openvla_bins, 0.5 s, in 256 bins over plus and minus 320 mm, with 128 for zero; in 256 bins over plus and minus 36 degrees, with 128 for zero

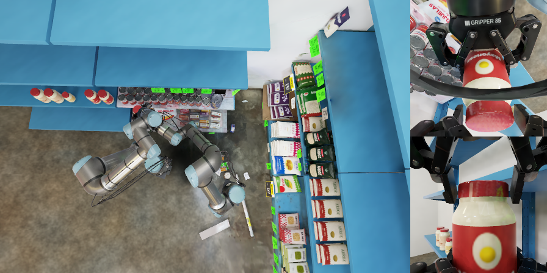R -430 -154 1443, -81 -58 8, 58 -79 20, 70. L -420 -164 1366, -53 -25 81, -63 75 -19, 70. Camera 1656, 5 -20 -98

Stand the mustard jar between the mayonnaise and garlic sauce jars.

128 128 128 128 128 128 255 128 128 128 128 128 128 88
